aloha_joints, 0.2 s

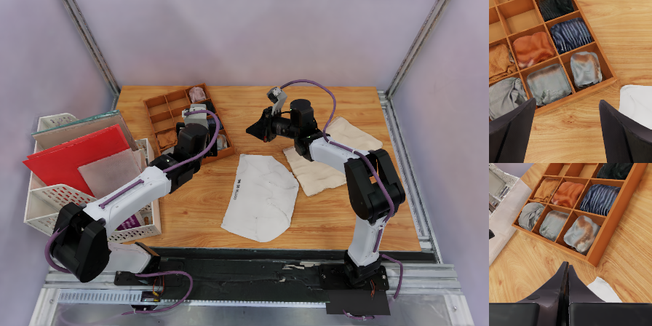R joints 24 108 69 22 -38 19, 424 7 167, 44 87 -23, 73 -50 -48, 0. L joints -33 76 53 -5 -29 -14, 366 157 191, 90 -1 -43, -2 -100 -1, 60. Camera -173 6 958, 51 2 -86, 2 -100 -1
[-0.581, 1.321, 0.918, -0.092, -0.513, -0.241, 0.69, 0.425, 1.891, 1.205, 0.392, -0.655, 0.334, 0.00]

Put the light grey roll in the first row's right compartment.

[-0.581, 1.321, 0.918, -0.092, -0.513, -0.241, 0.70, 0.417, 1.898, 1.187, 0.435, -0.648, 0.338, 0.00]
